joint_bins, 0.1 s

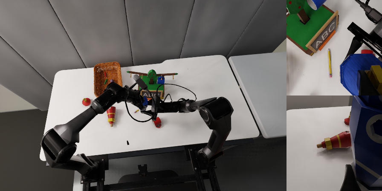R joints 21 108 -38 -66 -55 23, 278 0 148, 21 91 -35, 97 -23 0, 43. L joints -45 86 -77 -4 52 16, 276 11 272, 27 -44 -86, -85 -53 1, 14. Camera -80 21 982, 47 -3 -88, -9 -100 -1

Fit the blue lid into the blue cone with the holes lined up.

128 128 128 128 128 128 76 128 129 130 128 126 128 0
